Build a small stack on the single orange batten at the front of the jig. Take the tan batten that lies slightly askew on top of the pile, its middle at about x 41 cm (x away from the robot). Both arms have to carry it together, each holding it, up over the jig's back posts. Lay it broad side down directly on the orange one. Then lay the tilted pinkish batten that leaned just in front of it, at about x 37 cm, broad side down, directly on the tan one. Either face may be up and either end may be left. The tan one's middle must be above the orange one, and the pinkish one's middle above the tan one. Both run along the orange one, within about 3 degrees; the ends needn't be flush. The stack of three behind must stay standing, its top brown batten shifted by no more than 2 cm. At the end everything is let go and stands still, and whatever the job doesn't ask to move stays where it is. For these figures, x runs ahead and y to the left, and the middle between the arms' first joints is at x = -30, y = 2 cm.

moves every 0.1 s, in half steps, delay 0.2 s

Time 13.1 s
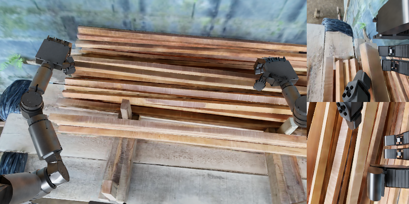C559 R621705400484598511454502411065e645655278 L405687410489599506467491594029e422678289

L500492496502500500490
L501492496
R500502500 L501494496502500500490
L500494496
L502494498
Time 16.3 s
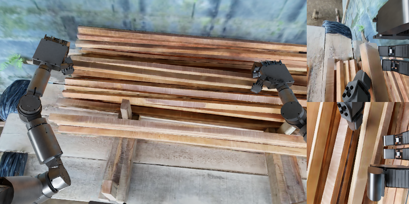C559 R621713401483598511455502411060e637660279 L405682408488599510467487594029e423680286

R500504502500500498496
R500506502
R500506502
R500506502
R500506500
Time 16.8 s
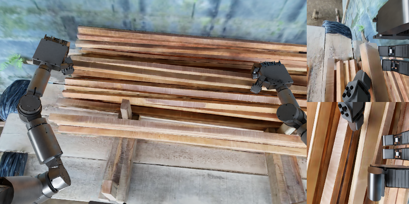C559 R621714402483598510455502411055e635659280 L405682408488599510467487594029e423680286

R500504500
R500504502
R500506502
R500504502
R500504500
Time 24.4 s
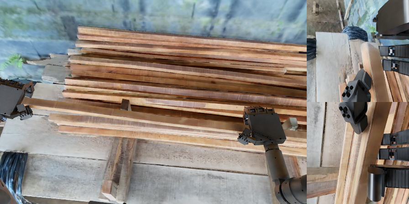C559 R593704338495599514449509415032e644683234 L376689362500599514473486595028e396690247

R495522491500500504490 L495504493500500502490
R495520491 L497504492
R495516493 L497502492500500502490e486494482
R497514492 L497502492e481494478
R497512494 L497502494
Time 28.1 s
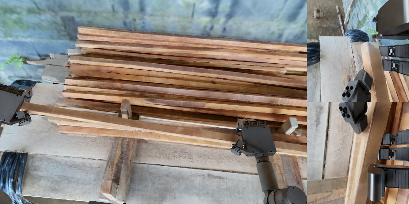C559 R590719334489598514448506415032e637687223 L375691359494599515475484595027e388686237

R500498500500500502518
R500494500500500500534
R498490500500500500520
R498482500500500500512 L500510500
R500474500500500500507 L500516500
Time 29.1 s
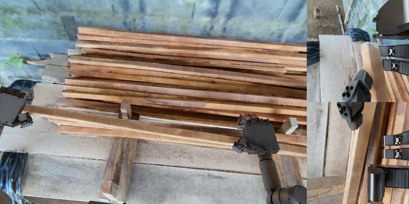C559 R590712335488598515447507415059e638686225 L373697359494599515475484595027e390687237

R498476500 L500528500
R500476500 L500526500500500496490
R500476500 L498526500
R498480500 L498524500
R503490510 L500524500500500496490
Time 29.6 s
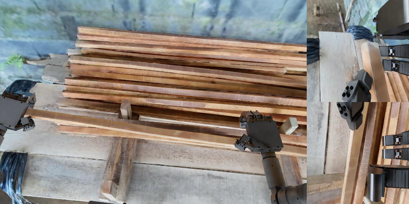C559 R591706335488598515447507415059e639686227 L373704359496599514474485595027e393688238

R510498519 L500526502
R513498523 L500526502
R511498523500500498500 L500526500500500496490
R511498523 L500526500
R511498523 L500526500
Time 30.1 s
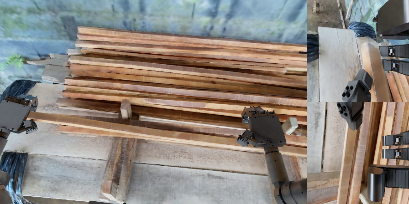C559 R593704339489598515447507416059e641685231 L372711359498599514474486595027e396689240

R513498525500500498500 L500526500500500496490
R506498513 L500516500
R505498511 L500514502
R508500517 L500522502
R508498519500500498500 L502522500500500498490
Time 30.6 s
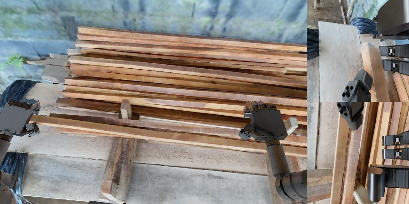C559 R595704344490598514447507415059e643683236 L372717359500599514473487595027e398690242

R508498515 L500520500
R508498513 L500518500500500498490
R506500513 L500514500
R505500511 L500514500500500498490
R505500509 L500512502
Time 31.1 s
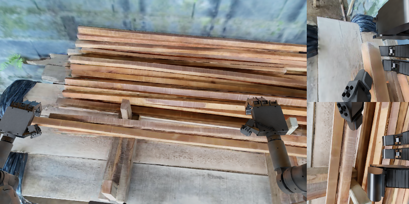C559 R598703348491599515447508416059e644682239 L372722359501599513473488595027e399690244

R505500509500500498500 L500510502
R503500506 L502506500
R501500506 L502506500500502498490
R503500508 L500508500
R503498508 L500508500
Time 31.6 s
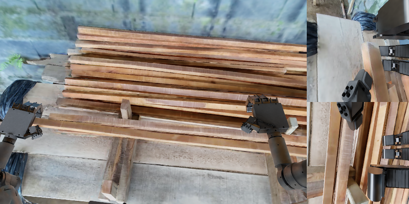C559 R599703351492599515447508416059e645681241 L371726359503599513473488596027e399690245

R503498506 L500506500
R503500506 L500506500
R503500506 L500506502
R500500504 L500506502
R500500504 L500504500502500498490
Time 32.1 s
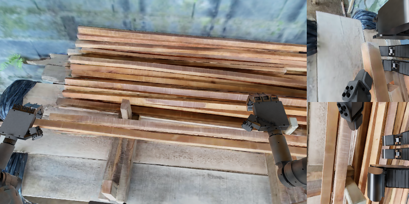C559 R600703352492599515447508416059e645680242 L371727359503599513473489596027e399690246

R502500504 L500504500
R502500504 L502504500
hold
R500500504 L500502500
R500500504 L500504500
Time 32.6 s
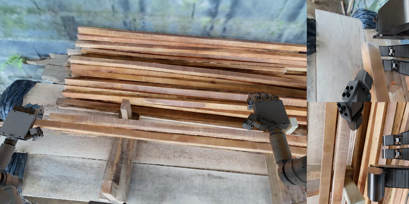C559 R601703353492599515447508416059e646680243 L371728359504599514473488596027e399690246

R500500504
R500500504500500498500 L500502502
R502500504 L500504502
R500500504 L500504500
R500500504 L500504500
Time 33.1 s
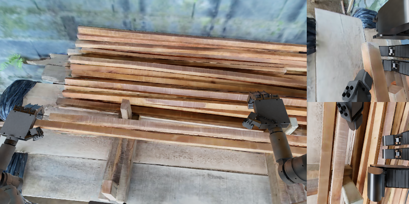C559 R601703355493599515447509416059e646679244 L371729359504599514473488596027e399690247

hold
hold
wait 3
R505500507 L500498500500500500522
R510498515 L500498500500500500522
R510498519 L500496500500500500536
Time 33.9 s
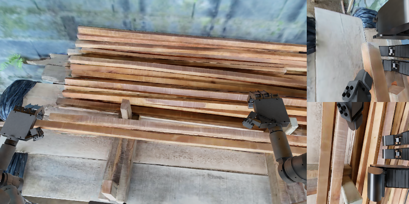C559 R602703356493599514447508416060e646679245 L371730359504599514473488596027e399690247

R508498519500500498500 L500492500500500498518
R511498521 L500482500500500500507
R513498523 L500474500
R513498523500500498500 L500474500
R513498525 L500474502
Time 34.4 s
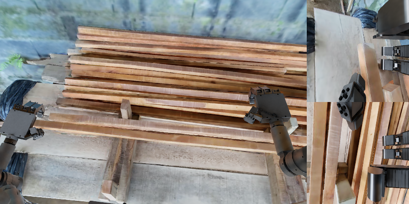C559 R605703362494599514447509416060e647676249 L372725359505599514473488595052e399690246

R513498525500500498500 L500472502
R511498523 L500474500
R505498511 L500486500
R507498509 L500490502498500500494
R508498515500502498500 L500484504498500498494
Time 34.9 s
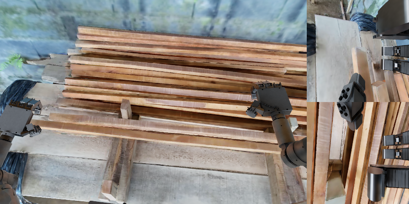C559 R608703367496599514447510416060e648674253 L372720360504599514473488595052e398690244

R508498517 L501482506
R508500513 L501484506
R507500511 L500486504
R507498511 L500486504
R505498511 L500488504
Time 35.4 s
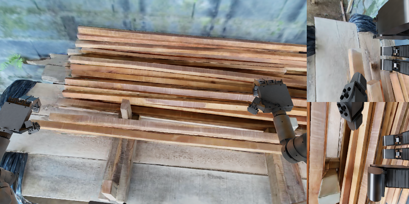C559 R610702370497599514447510416060e648673255 L372715361505599513473489596045e396689244

R505500509 L500490502
R505500507500500498500 L500490502
R503498508 L500490502
R503498508 L500492502
R503500506 L500494502
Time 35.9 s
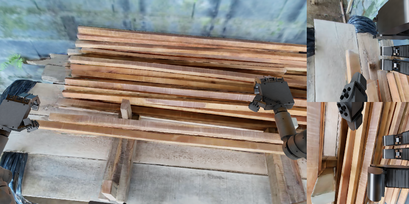C559 R612702373498599514447510416060e648672257 L372713362505599513473489596045e395689244

R503500506 L500494502
R503500506 L500494502
R502500504 L500494502
R502500504 L500494502
R502498504 L500496500
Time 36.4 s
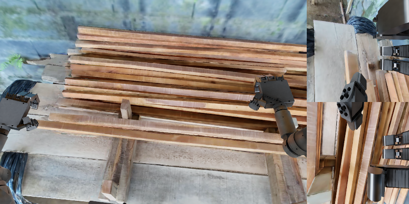C559 R612702374498599514447511416060e648671258 L372711362505599513473489596045e394689244

R502498504 L500496500
R500500504 L500494502
R500500504 L500494502
R502500504 L500496500
R502500504 L500496500
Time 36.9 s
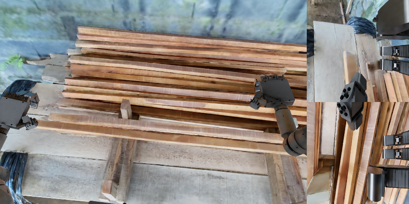C559 R613702375498599514447511416060e648671259 L372710363505599513473489596045e393689244

R502500504 L500496502
R502498504500500498500 L500494502
R502498504 L502496500
L500498500e508502503
hold
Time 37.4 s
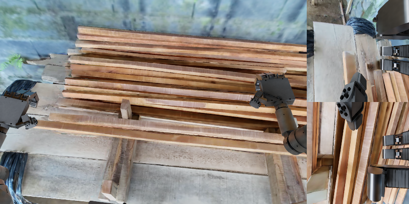C559 R614702376498599514447511416060e648670259 L372709363505599513473489596045e393689244

hold
hold
L501502506e505502505
L502512520498496500500e513504523
L505524540494492499500e517504540
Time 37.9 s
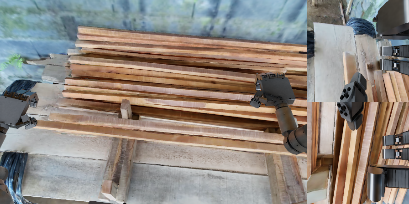C559 R614702376498599514447511416060e648670259 L372709363505599513473489596045e394689247

L509532559490492497500e522502562
L517534574488492498500e528498579
L531532585485494496500e532492591
L542528594484496498500e534484598
L553516598484498502500e537476600
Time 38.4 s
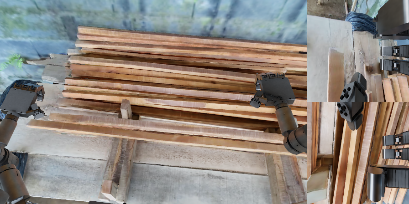C559 R614702376498599514447511416060e648670259 L375718379506600503466499594046e400688262

L565502599486500502500e536468598
L568490594489504505500e534460593
L567478586489506507500e531456585
L564470577491506507500e527456573
L554470562495506509500e523460558
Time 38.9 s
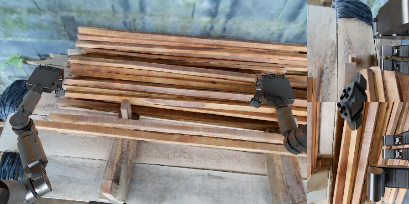C559 R614702376498599514447511416060e648670259 L392719405503599489467511594046e409680285

L540472543497504506500e519468540
L523482525e511482523
L507492511e503492508
hold
hold
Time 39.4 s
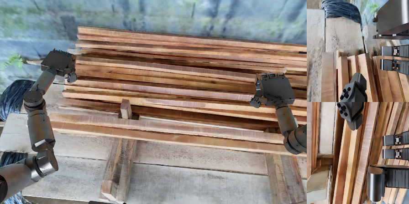C559 R614702376498599514447511416060e648670259 L401713415499599487469512594046e414673297

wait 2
L500512502500498502500
L500522504502496502500
L503522506
L503518506504496498500
L502518504
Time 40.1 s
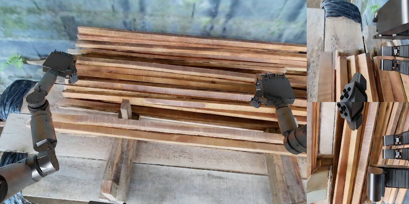C559 R614702376498599514447511416060e648670259 L401717416498599488467511594046e415672297

L502516504502496498500
L500514504
L502512504502498500500
L500506504
L502506502500498498492
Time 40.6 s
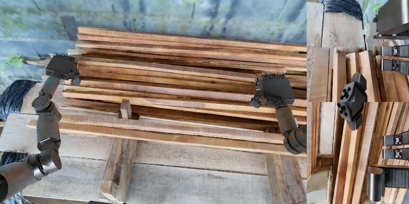C559 R614702376498599514447511416060e648670259 L402722417497599489465509593046e416672298

L500508500500498500492
L500510500
L502510502
L502508502
L500506500
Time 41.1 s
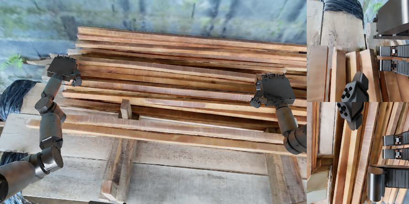C559 R614702376498599514447511416060e648670259 L401724417497599489464509593036e418671299

L500504500
L500504502
L500504502
L502504500
hold
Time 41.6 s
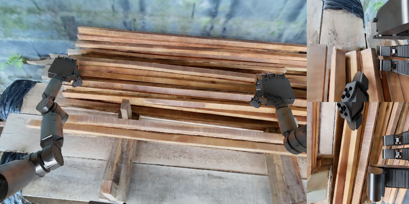C559 R614702376498599514447511416060e648670259 L401725417497599489464509593036e418670300

L500502500500500498492
L500504500500500498492
L500504500
hold
L500502500500500500492
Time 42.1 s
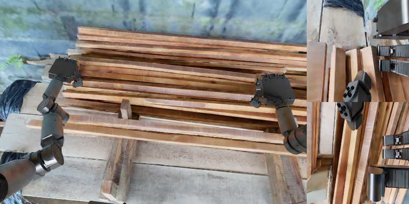C559 R614702376498599514447511416060e648670259 L402727417499599489464510593028e418669300

L500504500500500500492
L500504500
L500502500500500500505
L500502498500500500494
L500504498500500500493
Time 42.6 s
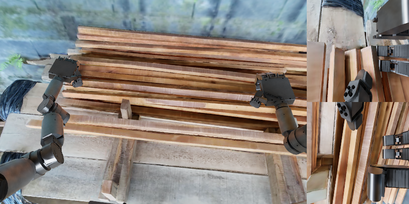C559 R614702376498599514447511416060e648670259 L402727417499599489464509593022e418669301

L500502498500500500488
L498500500500500500488
L498502500500500502488
hold
hold
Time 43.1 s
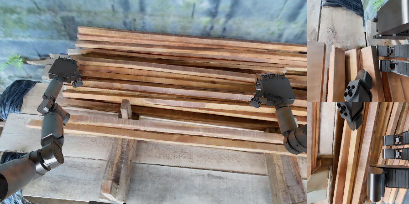C559 R614702376498599514447511416060e648670259 L402727417499599490464509593022e418669301

hold
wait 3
R502504502504500500500 L500488500496500500490
R505506505506500499500 L500476498492500503490
R502504504 L496486497495500505490
R502504504504500498500 L498486498493502507490
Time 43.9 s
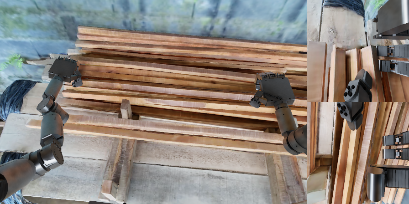C559 R614702377499599516447513416060e647672259 L402725416499599486464513592022e417670300

R505504505506500497500 L500474500489500505490
R505506505508500499500 L494474499487500508490
R505506505508500499500 L494474499487502510490
R505506505506500497500 L498476498489502507490
R505506505506500497500 L498474498489500505490
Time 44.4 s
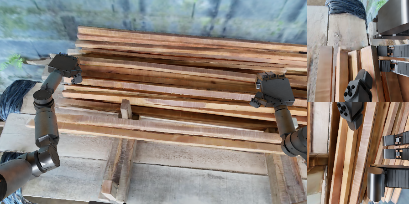C559 R615703379500598522447519417060e644675256 L402719416495597476464521591021e416668301

R505506505506500497500 L500472500487500506490
R505506505506500499500 L498472500487500508490
R505506505506500499500 L498472498487500506490
R504506503506500497500 L500472500487500506490
R502502504 L500480500491500505490
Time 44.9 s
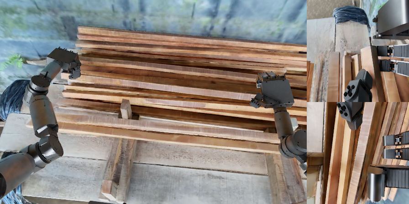C559 R617705380501596528447524419060e640678254 L402712415490593464463530588021e419662307

R502504504504500498496 L500478500492498503490
R504504503 L500476500488498503490
R504502503504500498500 L500474500489500505490
R502504504506500499500 L500476500491500505490
R502504504 L500480500492500503490
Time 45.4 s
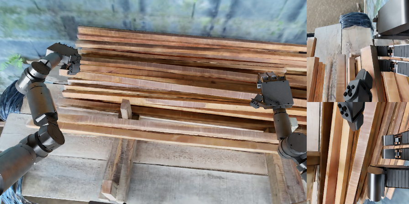C559 R617705381502595531447527420056e637679253 L403706415488589456461537584021e421655312

R504502503504500498500 L500482500492500503490
R502502502 L500482500492498503490
L500486500
R502502502 L500490500494500501490
R502502502502500500500 L502490500492500501490
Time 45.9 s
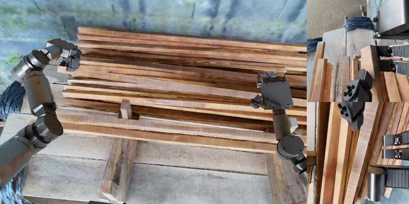C559 R618706382503594534448530420056e636680253 L403702415486585450459541582021e421648315

L500486502
R500500502 L500488500496500502490
R500502502502500500500 L500490500494498501490
L500490500494498501490
R502500502 L500492500
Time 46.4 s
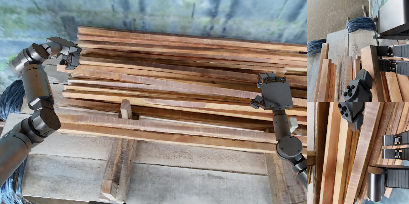C559 R618707382503594535448531421056e636680253 L403699415486582445458545579021e420643318

L500492502498500502490
L500494500496500500490
R500502502502500500500 L500494500
L500494500498500502490
L500494500496500502490
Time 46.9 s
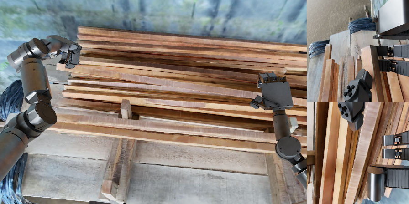C559 R619707382503593535448532421056e636680253 L403698415485580442458548577021e419639320

L500494500
L500494502
R502500502502500500500 L500496500498498500490
L500494500
R502502500 L500494500496500500490
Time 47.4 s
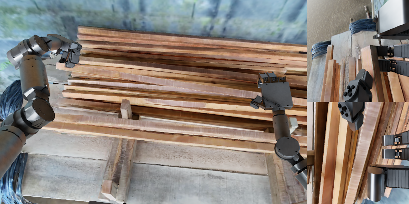C559 R619707382503593536448532421056e635680253 L403696415484579440457549576021e418636321

L500494500e491472507
L498492502
R500500502502500500500 L500496500498500502490
hold
hold
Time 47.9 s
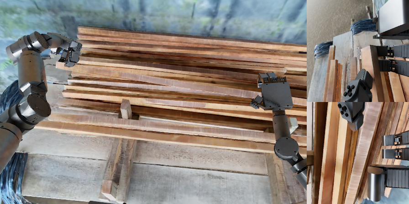C559 R619707383503593537448533421056e635680253 L404695415484577438457551575021e417632322

hold
hold
R500510504502500504500
R501518508503500506500
R501516508503502506500
R501514508505502505500
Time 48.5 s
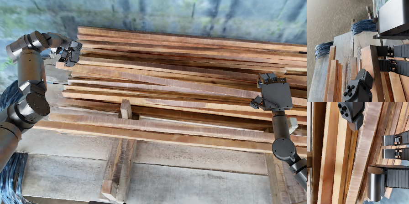C559 R619710383501593538447532422056e635680254 L404695415484577438457551575020e417631322

R501514506505500505500
R503512506
R503508506502500504500
R500508504
R500508504502500502500
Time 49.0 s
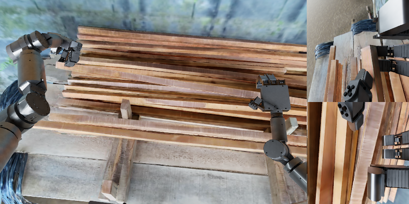C559 R619713385496591540444532423056e634679257 L404695415484577438457551575020e417631322

R499508504502500504500
R500506504500500502493
R500506504500500500493
R500506502
R500504502
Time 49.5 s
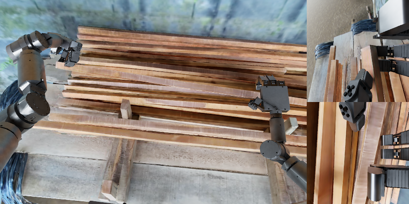C559 R620715386494591541444531423047e633678259 L404695415484577438457551575020e417631322

R500504502
R500504502
R500504502
R498504502
R498504502
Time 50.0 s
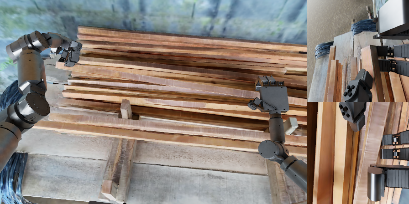C559 R620717387494591541444531424047e632678261 L404695415484577438457551575020e417631322

R500504502
R500502502
R500502502
R500504502500500500492
R498504502500500500492
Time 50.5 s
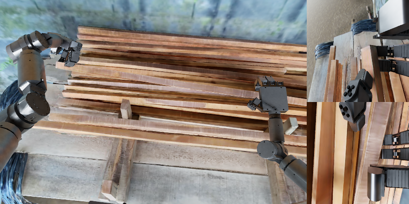C559 R620718387494591541444531424045e632677262 L404695415484577438457551575020e417631322

R498504502
hold
R500500500500500500460
R500500500500500500460
R498500500500500500479
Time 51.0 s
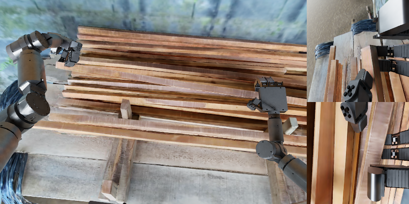C559 R620719387495591541444531424030e631677262 L404695415484577438457551574020e417631322

R498500500500500500479
R500500500500500500479
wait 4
L500512500502500498490
R500500500500500496490 L498524502504500498490
L498528502504500498490
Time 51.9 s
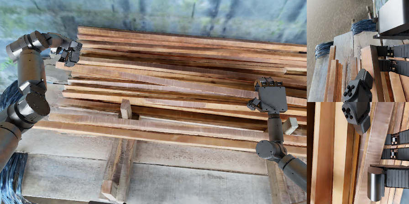C559 R620719387496591541444532423030e631677263 L404696415484578439457550575020e417633321

R500500500500500496490 L498530500504500498490
L498528500506500497490
R500498500500500496490 L498530498506502497490
R500498500499500494490 L500530498504502498490
L500520500
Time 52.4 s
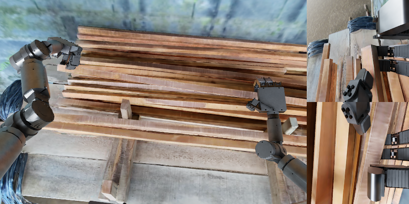C559 R619719387498592540445533423030e631677262 L403703416486581443458547578020e418640319

L500518500504500498490
R500500500500500496490 L500524500505500495490
R500500500499500494490 L502530500505500493490
L500530500505500495490
R500500500499500494490 L500528500505500495490
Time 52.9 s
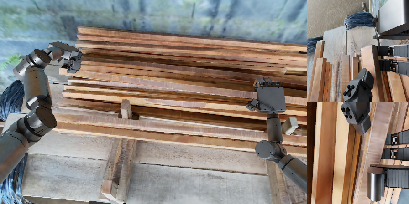C559 R620719387501592540446534423030e631677262 L403709416488584446460545580020e418645317

R500500500499500494490 L500528500505500495490
L500528500505500495490
R500500500500500496490 L500518500
L502516500505500495490
R500500500500500496490 L500520500508500497490
